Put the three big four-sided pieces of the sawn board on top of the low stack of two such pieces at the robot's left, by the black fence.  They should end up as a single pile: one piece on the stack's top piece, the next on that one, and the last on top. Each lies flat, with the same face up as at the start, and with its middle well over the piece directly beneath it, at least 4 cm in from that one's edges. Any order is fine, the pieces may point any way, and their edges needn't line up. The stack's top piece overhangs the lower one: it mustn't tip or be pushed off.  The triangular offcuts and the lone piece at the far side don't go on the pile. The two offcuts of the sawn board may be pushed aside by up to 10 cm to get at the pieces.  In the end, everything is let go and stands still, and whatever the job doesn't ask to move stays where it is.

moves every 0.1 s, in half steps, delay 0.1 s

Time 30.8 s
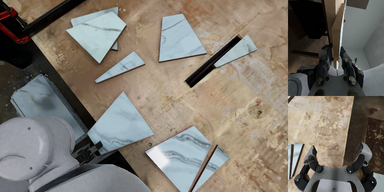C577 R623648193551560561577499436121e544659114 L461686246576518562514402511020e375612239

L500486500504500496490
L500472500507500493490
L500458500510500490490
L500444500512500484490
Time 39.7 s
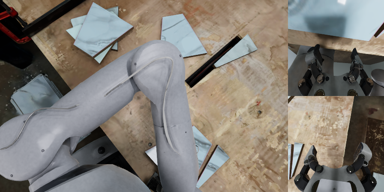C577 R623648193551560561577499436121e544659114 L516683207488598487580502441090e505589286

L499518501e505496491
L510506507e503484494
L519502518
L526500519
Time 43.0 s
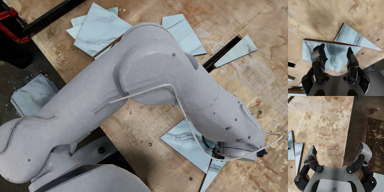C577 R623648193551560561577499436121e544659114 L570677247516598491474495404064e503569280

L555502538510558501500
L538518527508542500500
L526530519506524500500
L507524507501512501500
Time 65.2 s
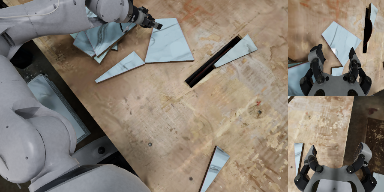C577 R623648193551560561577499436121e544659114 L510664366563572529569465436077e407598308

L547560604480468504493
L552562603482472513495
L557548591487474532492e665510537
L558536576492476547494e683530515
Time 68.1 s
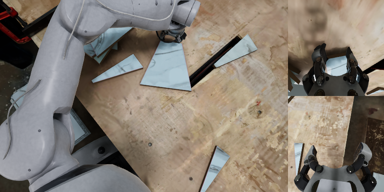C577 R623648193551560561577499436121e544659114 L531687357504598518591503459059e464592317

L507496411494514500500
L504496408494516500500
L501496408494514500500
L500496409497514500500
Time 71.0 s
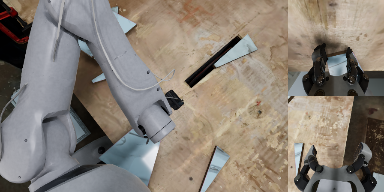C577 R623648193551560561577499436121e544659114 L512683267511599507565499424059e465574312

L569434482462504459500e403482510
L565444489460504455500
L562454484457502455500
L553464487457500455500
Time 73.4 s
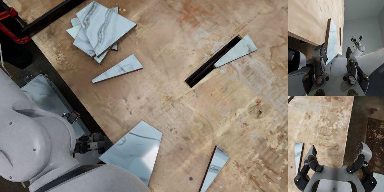C577 R623648193551560561577499436121e544659114 L465673246596523513525404488059e392606295

L446574408472506498500e544638497
L477548443481506496500e547604508
L498514482496504499500e549562524
Le546542530
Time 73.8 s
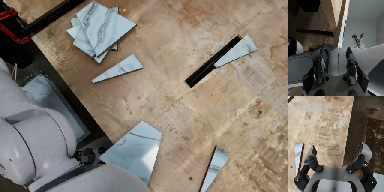C577 R623648193551560561577499436121e544659114 L456684233596525508525403502059e392619291

Le545540528
Le545542528
Le545542528
L523504499501500496500
L544506500501500493500
L557506504500500492500
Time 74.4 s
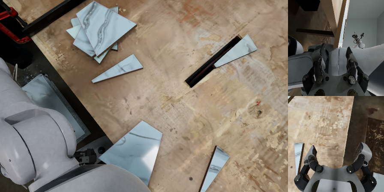C577 R623648193551560561577499436121e544659114 L458685233597524507524403502059e392620290

L555506505500500492500e482504475
L547504505501498493500e476498470
L531504507501496496500
L516500504500498497460
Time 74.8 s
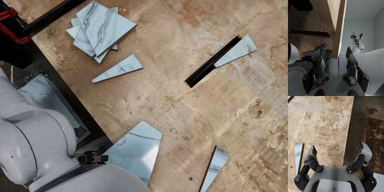C577 R623648193551560561577499436121e544659114 L468686233598520507520402501059e390621287

L506498503501498499460
L503500503500500500460
L501500501500500500471
L501500501500500500478
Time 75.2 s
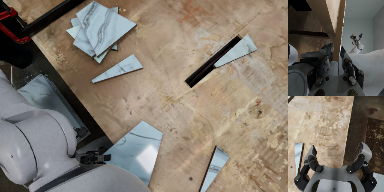C577 R623648193551560561577499436121e544659114 L470686233598519507519402502022e390622286

L500500503500500500478
L500502503500500500478
L501486501501500493490e488492489
L501470501501498487490
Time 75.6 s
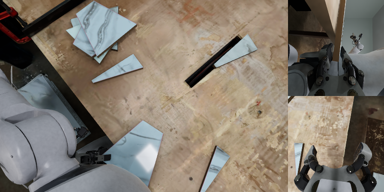C577 R623648193551560561577499436121e544659114 L470685234598518507518402501021e389621286

L506456505501498484481
L514444508501500482482
L522448512501500484482e494482503
L523458513500500489482e494482500
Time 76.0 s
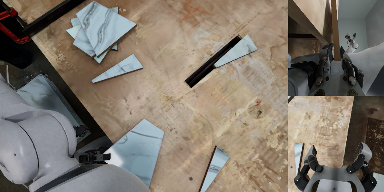C577 R623648193551560561577499436121e544659114 L472677235599508508508400500018e388619286

L514474508500500492490
L506486500
L501494496
L501494499
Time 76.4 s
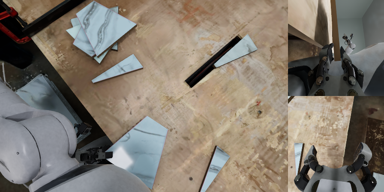C577 R623648193551560561577499436121e544659114 L474673237600504508504400499018e388618286

L501494499
L501494499
L501496499
hold
hold
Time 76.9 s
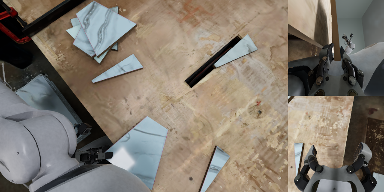C577 R623648193551560561577499436121e544659114 L474673237600503508503400500018e388618285

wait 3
L515492522500490500490
L528486543500478497490
L547476576501460496490
L559472598503450494490
L558466611503444491490e468520423
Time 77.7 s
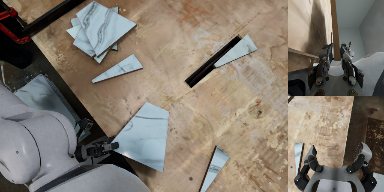C577 R623648193551560561577499436121e544659114 L481670248596502529502400500018e386620282

L549468614501442493490e464528398
L531474622501438496490
L524472621503440494490
L511474626503440494490e505558392
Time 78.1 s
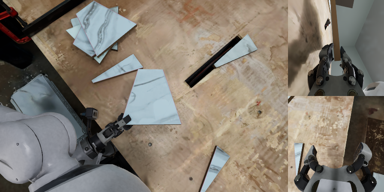C577 R623648193551560561577499436121e544659114 L490664272575498566499400499018e383627265

L500476626503440494490e516562378
L475484632503438497490
L465484631501442496490
L449484625500448497490e541548426
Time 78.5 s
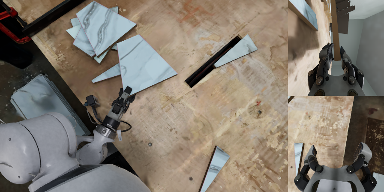C577 R623648193551560561577499436121e544659114 L488661299540496591498400497018e386639246

L438488620501454499490e538538427
L415494615500462500490
L410494608499472501490
L404488597497492503490e461450504
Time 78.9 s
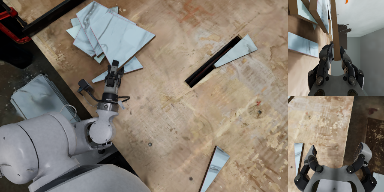C577 R623648193551560561577499436121e544659114 L474660323511498599498400498018e391643238

L401482588497508506490e434408507
L402478567497530509490
L415474550497550509490
L434480529496558513490
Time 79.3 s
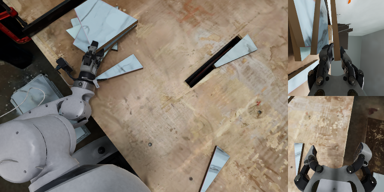C577 R623648193551560561577499436121e544659114 L455657338524501597497400502018e379624241

L447490519496558513490
L467510515495540509490
L478528518493522510490e501480520
L495532509493512507490e499510501
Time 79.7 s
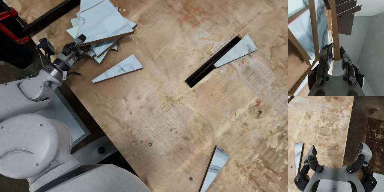C577 R623648193551560561577499436121e544659114 L447657342556507583504400506018e374596249

L493526507493500504490
L496516504496498502540
L499508501497500500540
L502510507483500512540
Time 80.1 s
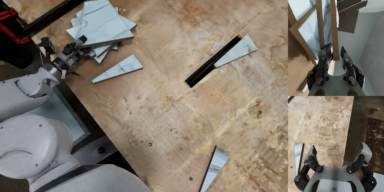C577 R623648193551560561577499436121e544659114 L446661342558511581507401509033e374596249

L505512513470500521540e503446508
L510502512467500524531e506440514
L510502512468500525518
L509498508484502515506
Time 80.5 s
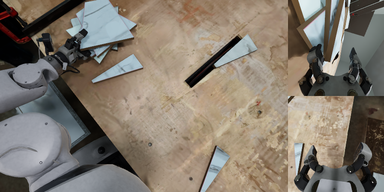C577 R623648193551560561577499436121e544659114 L447663344553537576521407530084e374589251

L504494504
hold
L499504499
L499504499
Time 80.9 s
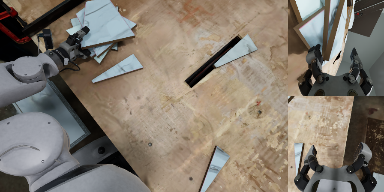C577 R623648193551560561577499436121e544659114 L448663345553541574525409533087e375585252

L499504499
L497504500
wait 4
L487502479
L472500460
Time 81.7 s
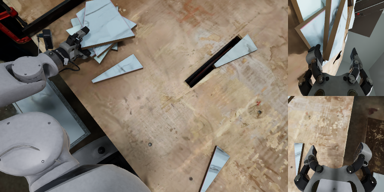C577 R623648193551560561577499436121e544659114 L447663344553542574525409533087e375584251

L461500450
L460500449
L460484446
L460466446
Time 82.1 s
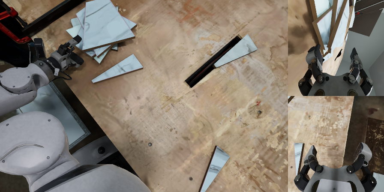C577 R623648193551560561577499436121e544659114 L441662335553542574525409533087e377579242

L466450454
L470442464e542430449
L484464482e526454475
L491490495
